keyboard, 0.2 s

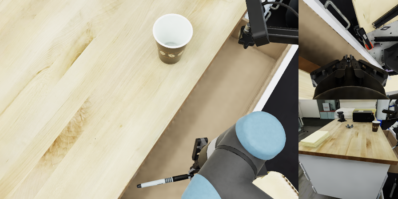R 106 806 145, -24 97 -4, 18 0 -98, 9. Camera 963, 0 93 38, 100 0 0

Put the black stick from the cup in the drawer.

> a3 f6 w2 x9
